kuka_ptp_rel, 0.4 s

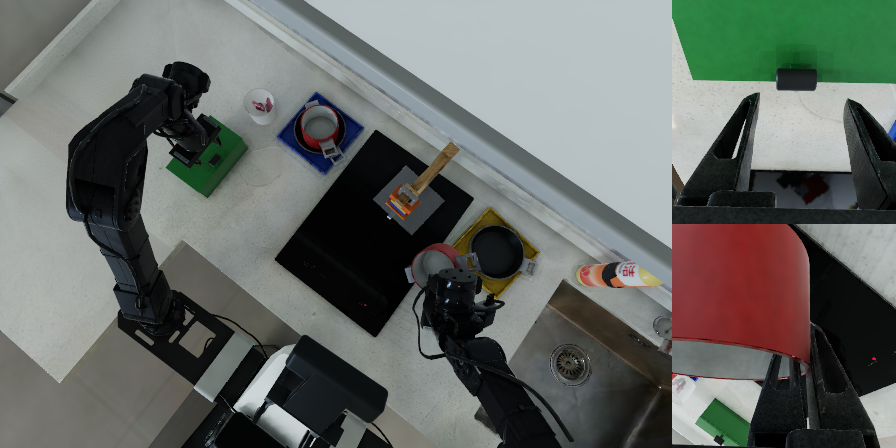R joints 38 99 -67 17 -13 95, 338 -116 135, 34 20 -92, -82 -42 -39, 5. L joints 24 103 -80 50 -8 -66, 315 445 123, 1 -1 -100, 100 -3 1, 48. Camera 235 47 900, 14 9 -99, 56 -83 0

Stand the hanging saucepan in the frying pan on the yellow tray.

R: PTP_REL {A1 -12.88, A2 7.49, A3 -14.72, A4 11.32, A5 15.85, A6 4.21}
R: GRIP(0.0)
L: GRIP(48.3)
